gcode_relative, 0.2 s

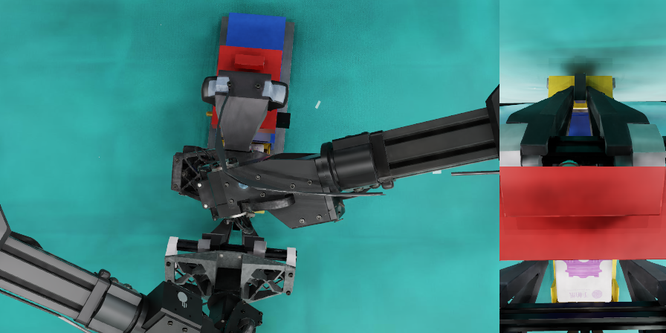R -18 14 42, 27 -2 -96, -9 -100 0, 69. L -84 19 41, 71 -6 -70, 9 100 0, 10. Camera -160 -6 800, 19 1 -98, 0 -100 -1

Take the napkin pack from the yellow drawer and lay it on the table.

T1 G91 G1 X0.0 Y0.0 Z0.0 A0.1 B-0.1 C0.0 S29.8
T2 G91 G1 X0.0 Y0.0 Z0.0 A0.0 B0.0 C0.0 S0.0
